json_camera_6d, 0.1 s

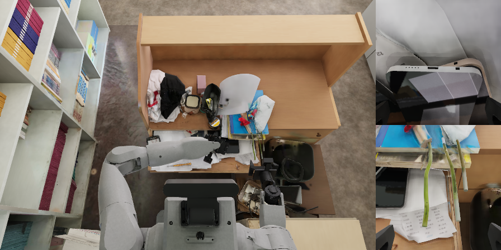R 366 188 1250, 0 -57 82, 100 -1 0, 89. L 155 111 1381, 15 11 98, -90 -40 18, 89. Camera 1351, -1 -39 -92
{"right": {"position": [0.366, 0.188, 1.250], "rotation": [-0.006, -0.818, -0.575, 1.000, -0.005, -0.003], "gripper": 0.089}, "left": {"position": [0.155, 0.111, 1.381], "rotation": [-0.410, 0.911, -0.036, -0.900, -0.398, 0.178], "gripper": 0.089}}

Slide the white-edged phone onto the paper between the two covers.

{"right": {"position": [0.366, 0.188, 1.250], "rotation": [-0.007, -0.818, -0.576, 1.000, -0.006, -0.004], "gripper": 0.089}, "left": {"position": [0.156, 0.116, 1.387], "rotation": [-0.411, 0.911, -0.042, -0.899, -0.398, 0.181], "gripper": 0.090}}
